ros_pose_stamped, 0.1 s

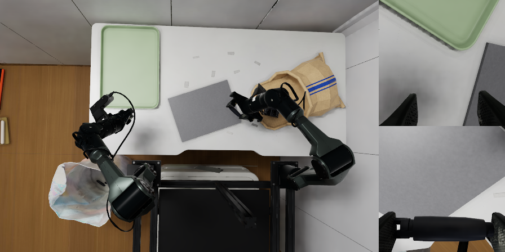R 266 -57 129, -11 40 -91, -58 -77 -27, 71. L 221 378 166, 31 -32 -89, 53 -72 45, 43. Camera 160 190 1116, 4 -6 -100, 2 -100 6
right_pose: {position: {x: 0.2657, y: -0.0575, z: 0.1294}, orientation: {x: -0.934, y: 0.289, z: 0.113, w: 0.179}}
right_gripper: {position: 0.0710}
left_pose: {position: {x: 0.2211, y: 0.3784, z: 0.1656}, orientation: {x: 0.923, y: 0.309, z: 0.097, w: 0.208}}
left_gripper: {position: 0.0435}

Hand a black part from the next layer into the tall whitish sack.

right_pose: {position: {x: 0.2620, y: -0.0218, z: 0.1423}, orientation: {x: -0.909, y: 0.318, z: 0.160, w: 0.219}}
right_gripper: {position: 0.0298}
left_pose: {position: {x: 0.2325, y: 0.3346, z: 0.1752}, orientation: {x: 0.927, y: 0.262, z: 0.103, w: 0.249}}
left_gripper: {position: 0.0440}
